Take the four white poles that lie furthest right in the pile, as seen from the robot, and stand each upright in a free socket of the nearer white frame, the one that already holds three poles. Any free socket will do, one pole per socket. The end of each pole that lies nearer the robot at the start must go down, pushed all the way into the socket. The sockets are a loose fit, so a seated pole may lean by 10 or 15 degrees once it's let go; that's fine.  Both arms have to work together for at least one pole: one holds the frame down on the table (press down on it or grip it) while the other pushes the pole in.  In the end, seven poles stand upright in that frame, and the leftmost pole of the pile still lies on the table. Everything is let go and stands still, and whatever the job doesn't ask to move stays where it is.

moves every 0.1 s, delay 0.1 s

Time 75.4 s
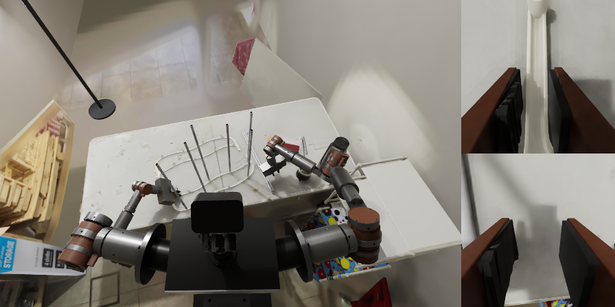C558 R561828418523597496590481540027e604740373 L415835391553583518531501405016e360778302

R487504475480508510500e486503499
R489502481485505508500e488502499
R492500489492503505500e493501499
R496500496497501502500e497501500
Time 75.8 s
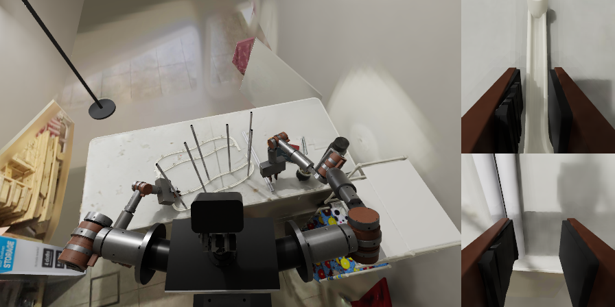C558 R557829410510596473594500534027e599741373 L415835391553583518531501405016e360778302

hold
hold
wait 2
R500506500
R500512501
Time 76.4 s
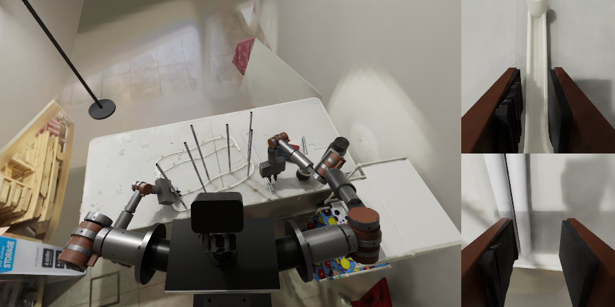C558 R557831409510596472594500535027e598741373 L415835391553583518531501405016e360778302

R500511500
R500508500
R500507500
R504504501
